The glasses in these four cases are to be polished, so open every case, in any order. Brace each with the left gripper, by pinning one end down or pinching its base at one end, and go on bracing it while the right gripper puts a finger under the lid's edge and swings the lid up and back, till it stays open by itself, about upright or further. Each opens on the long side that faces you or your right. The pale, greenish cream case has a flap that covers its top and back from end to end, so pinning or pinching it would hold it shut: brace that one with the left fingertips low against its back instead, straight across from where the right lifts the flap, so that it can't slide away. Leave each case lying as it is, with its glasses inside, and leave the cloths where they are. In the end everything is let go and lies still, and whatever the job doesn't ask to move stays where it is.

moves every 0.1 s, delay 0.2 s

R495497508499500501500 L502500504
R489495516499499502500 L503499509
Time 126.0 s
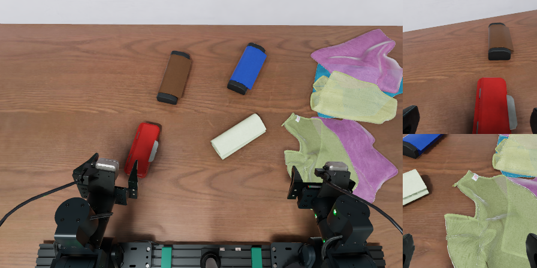C571 R571673289500551586600502498092 L450664290516533593598507481091

R479496524494498507500 L507504514498500500500
R474495527491499511500 L510511517496499500500
R467491533489499516500 L511516520493498499494
R461481540491498519500 L509517523492497499494
R457479545492497522500 L508517525491496498500
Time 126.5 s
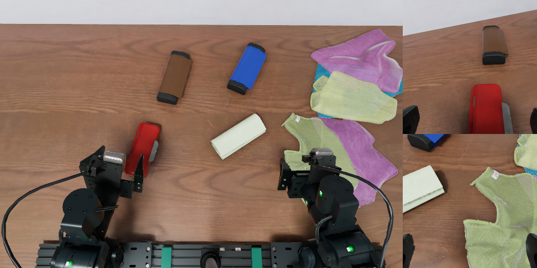C571 R563675296492559580600507504092 L454664295519534592597508477090

R452481546491496524500 L509515525491497498500
R450482546491494525500 L510510526493498498500
R448482546490494525500 L511501530495498498500
R447480547491493525500 L512494534497498497500
R446480548491493525500 L513492536498499497500
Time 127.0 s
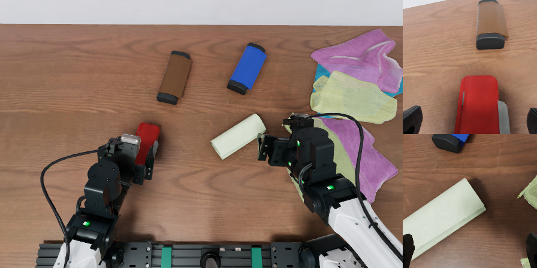C571 R548675311475570567595530504092 L458675304518548586597506476086

R446482548490492526500 L513493536498499497500
R446483548490492526500 L514493536498499496500
R447484548489492525500 L515494537498500496500
R448485547489492525500 L516495538498500496500
R448487546488491525500 L516496538498501496500
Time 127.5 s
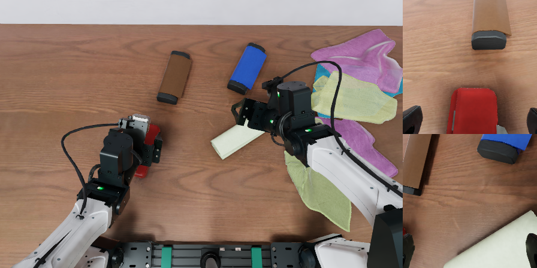C571 R528674332449570551582558502092 L462680316517559579597503477086

R449489544487491525500 L517497538498501496500
R450492543486491524500 L517498537498501496500
R450492543486491524500 L516500537497501496500
R452494540487491523500 L516503534496501496500
R453496537487491523500 L515505531496501496500
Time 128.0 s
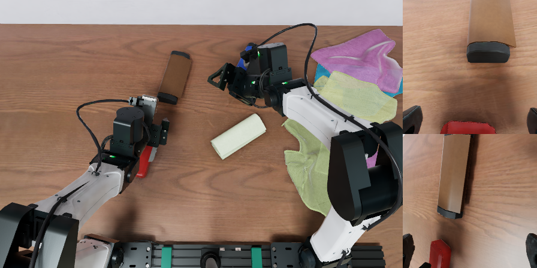C571 R512674350430561536565576497092 L465684327517564575597501476086

R459500528488492520500 L513506527497501496500
R463504522489492518500 L511506523498501496500
R470505514491494514500 L509504519499501496500
R475506510494495511500 L508503516501500496500
R483500505497496507500 L507498514502500496500
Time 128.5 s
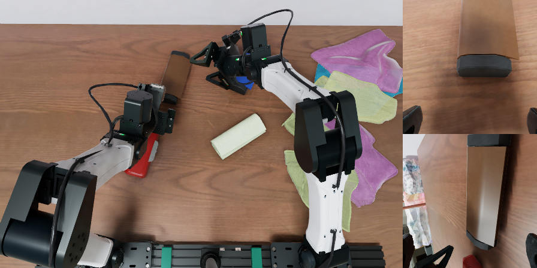C571 R498678364415548522546588488092 L468689335519570569597499475086

R488495504499497505500 L506494512503500496500
R491491504501498504500 L506491512503500496500
R492491504502498503500 L506490512503500497500
R492493503502498503500 L506491512503499497500
R493493503502498503500 L505491512503499497500
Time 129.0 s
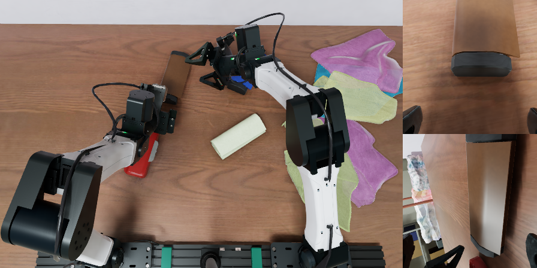C571 R495680365412544518541590484092 L469692336520571568597498474086

R494495502501498502500 L504493508502499497500
R496498501 L502496504
R498500500 L502498503
L501499502
hold
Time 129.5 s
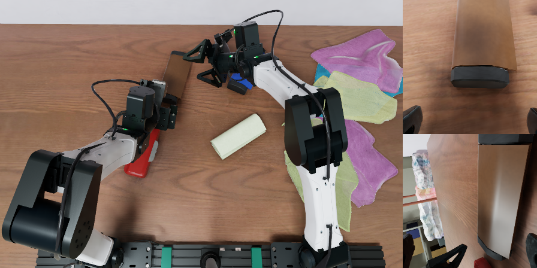C571 R493678366411541517539591486092 L470690339521569570597496475086

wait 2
R495509502 L503507507
R490516504 L506513512
R490516504 L505514510
R490514504500500500500 L504514507
R492508506 L504510508
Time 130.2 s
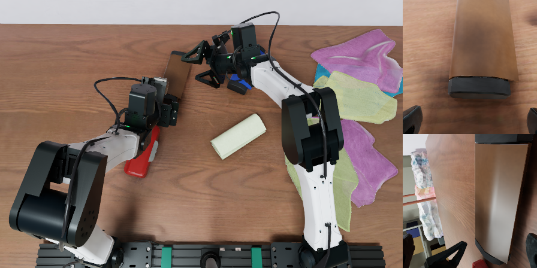C571 R491681366410541516539591486092 L471692342521568570597495475086

R493505508 L505510508
R494505506502500500500 L504510505
R495505505 L504508503
R496505505 L503507503
R496504504 L503507504
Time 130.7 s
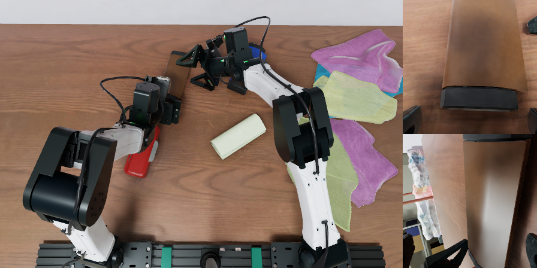C571 R487686367410541514539591486092 L472696345521568570597495475086

R496504504 L503508504
R496504504 L503508503
R497502505 L502506501
R499501505 L502504500
R500499505 L502502499
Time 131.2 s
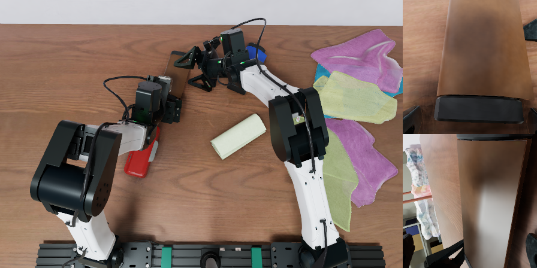C571 R485688367410541513539591486092 L473699347522568570597495475086

R501499505 L502501499
R501499505 L502501499
R501499505 L502501499
R501500504
R501500502
hold
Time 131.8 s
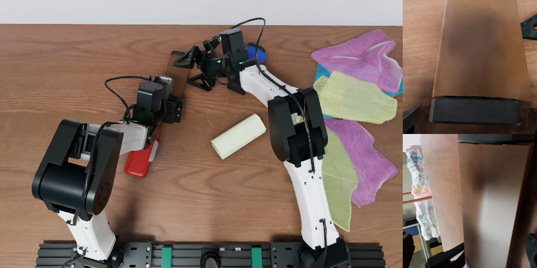C571 R485688368410541514539591486092 L473699347522568570597495475086

hold
hold
hold
R499500499 L498501499500500501472
R497499499501499500500 L498502499499499501472
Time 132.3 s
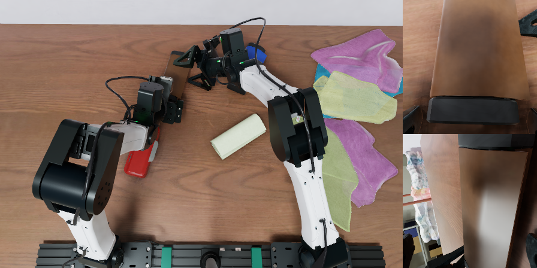C571 R485688369410541516539591487092 L474699347522568570597495475086

R495499498 L498502499499500501486
R493498498502498500500 L498502499499500501495
R493496498503498501500 L498502499499500501495
R493494499503497502500 L498502499499500501494
R496490499504496504500 L498502499499500501504
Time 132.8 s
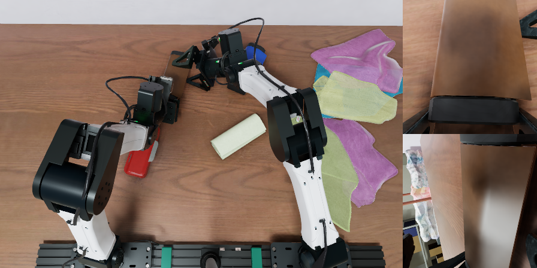C571 R484688368410541515539591488092 L473699347522568570597495475064

R498487500504495506500 L498502499
R499484499505494507500 L498502499
R500484497504493508500 L498502499
R496479496506491509500 L499502498
R494478495508491509500 L499502498
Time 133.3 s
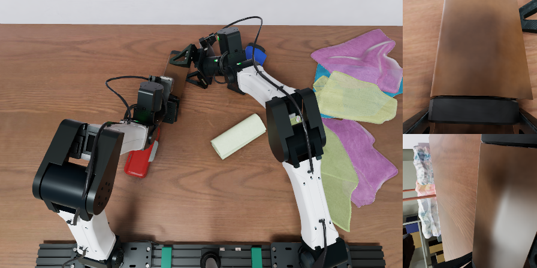C571 R482684368407535514535594495092 L473699347521568570597495475064

R485476501500498508500 L500502498
R477475506490506507500 L500502498
R471479509489507505500 L500502498
R467483507492506504500 L500501498
R475490505496503503500 L500502498
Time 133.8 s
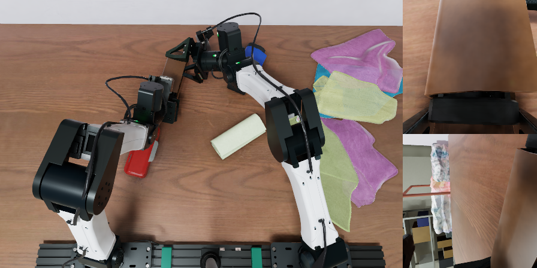C571 R478677370405527515527596497092 L473699347521568570597495475064

R481497504497503502500 L500502498
R484498505498502501500 L500502498
R483498505 L500502498
R484497503501501501500 L500501498
R489497501 L500501499
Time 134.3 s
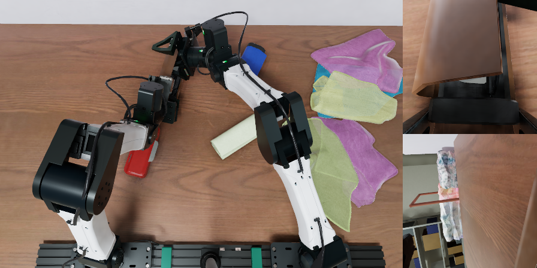C571 R469675372405525517524597491092 L473699347521568570597496476064

R490498501
R489498501
R488499501
R487499500
R489499500
